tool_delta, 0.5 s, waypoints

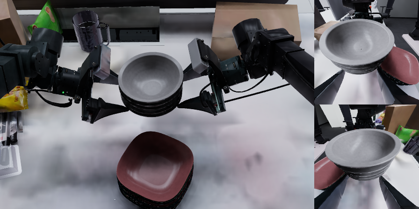R 43 562 456, -90 43 -8, -7 2 100, 74. L -87 562 447, 90 43 7, 8 -1 -100, 74. Camera 708, -1 80 60, 100 2 0

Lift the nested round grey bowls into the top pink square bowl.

R504385503500500500499 L500615497500500500498
